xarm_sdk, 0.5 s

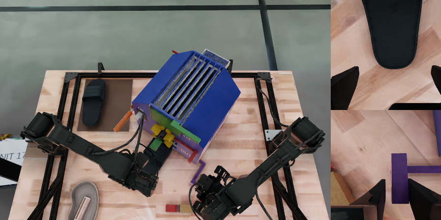R -163 -121 66, 31 45 -84, 82 -57 -1, 21. L -130 113 97, 13 -10 -99, -59 -81 0, 79. Camera -299 -2 1020, 43 1 -90, 1 -100 -1
right.set_servo_cartesian([-163.1, -121.5, 66.1, -179.6, -33.0, 54.8])
right.set_gripper_position(228)
left.set_servo_cartesian([-130.2, 113.1, 97.1, -179.9, -9.5, -35.9])
left.set_gripper_position(837)

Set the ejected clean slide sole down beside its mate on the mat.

right.set_servo_cartesian([-154.9, -127.9, 65.3, -179.1, -32.8, 54.6])
right.set_gripper_position(219)
left.set_servo_cartesian([-130.4, 109.7, 79.5, -179.9, -9.5, -34.7])
left.set_gripper_position(850)
